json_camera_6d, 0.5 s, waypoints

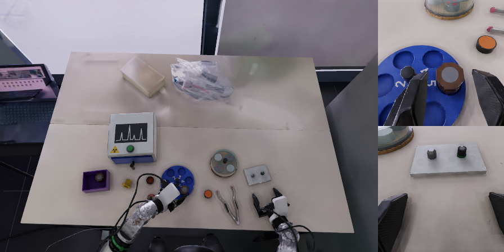R 288 257 960, -25 -65 72, 97 -20 16, 81. L -28 237 920, 68 -26 69, 62 71 -34, 43. Camera 985, 0 -43 -90
{"right": {"position": [0.288, 0.257, 0.960], "rotation": [-0.038, -0.737, -0.675, 0.968, -0.195, 0.159], "gripper": 0.081}, "left": {"position": [-0.028, 0.237, 0.920], "rotation": [0.400, -0.657, -0.639, 0.617, 0.709, -0.343], "gripper": 0.043}}

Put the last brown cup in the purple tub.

{"right": {"position": [0.288, 0.257, 0.960], "rotation": [-0.038, -0.737, -0.674, 0.968, -0.195, 0.159], "gripper": 0.081}, "left": {"position": [-0.019, 0.240, 0.942], "rotation": [0.407, -0.651, -0.641, 0.601, 0.719, -0.349], "gripper": 0.043}}
